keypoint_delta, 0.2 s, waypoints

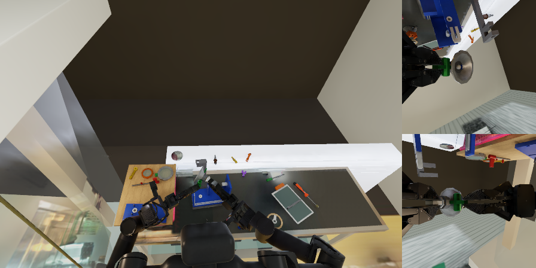R 67 911 519, -70 -29 66, 16 -96 -25, 10. L -6 908 485, 85 0 52, 15 -95 -26, 8. Camera 1179, 1 73 68, 100 -2 0

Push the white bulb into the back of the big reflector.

R496498502502490498498510502 L499501501499507502502492498
